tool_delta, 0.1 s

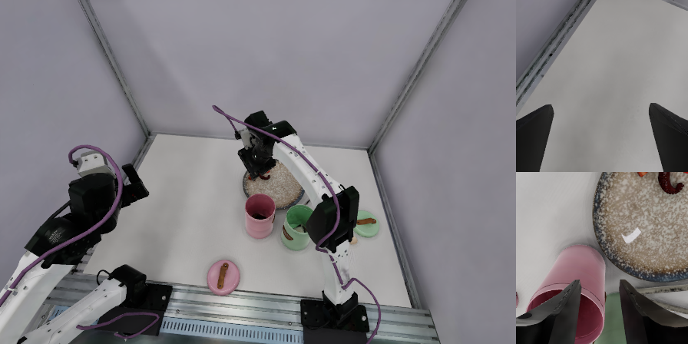R 7 625 492, -26 90 34, 79 1 61, 37. L -375 536 372, -33 32 89, 92 -7 37, 89. Camera 834, 1 78 62, 100 -2 0

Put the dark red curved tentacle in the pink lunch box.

R516551571512504475501 L500500500500500500500
